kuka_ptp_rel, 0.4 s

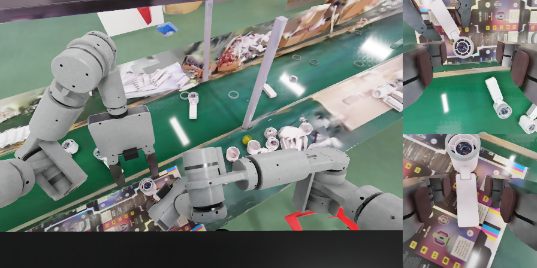R joints 147 -108 2 92 -148 84 54, 301 170 36, 35 40 -85, 75 -66 0, 73. L joints -131 -92 141 -112 -59 138 68, 337 236 136, -21 5 -98, -37 92 13, 102. Torso joints 314. Base. Head 0 55. Camera 63 2 788, 58 1 -82, 0 -100 -1

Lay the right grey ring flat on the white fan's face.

R: PTP_REL {A1 1.68, A2 -0.89, A3 2.17, A4 1.60, A5 1.68, A6 3.05, A7 0.10}
R: GRIP(84.4)
L: PTP_REL {A1 -2.56, A2 2.72, A3 0.73, A4 -0.15, A5 -3.89, A6 -2.00, A7 -1.24}
